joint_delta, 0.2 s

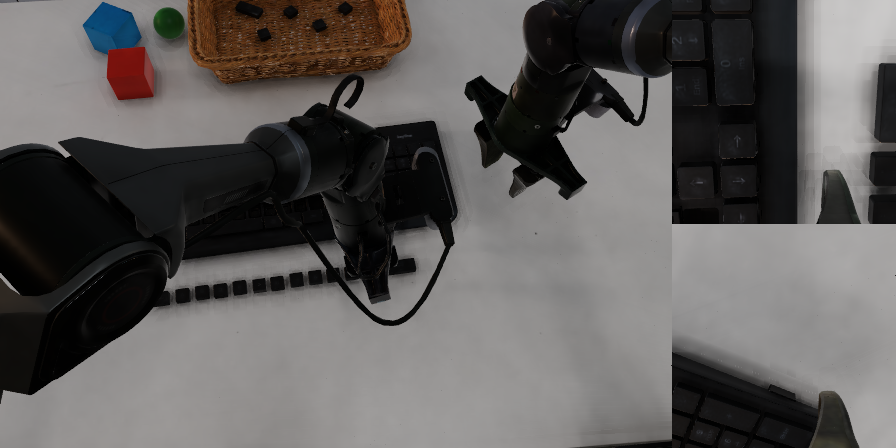R joints 18 114 -71 -3 52 81, 347 -209 81, -2 0 -100, -89 -45 2, 40. L joints -49 130 -86 -9 43 43, 280 -45 40, -1 -16 -99, -100 -9 2, 40. Camera 7 26 684, 44 -5 -90, -11 -99 0

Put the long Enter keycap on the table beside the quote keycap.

R500500500500500500501 L583406591485540541501
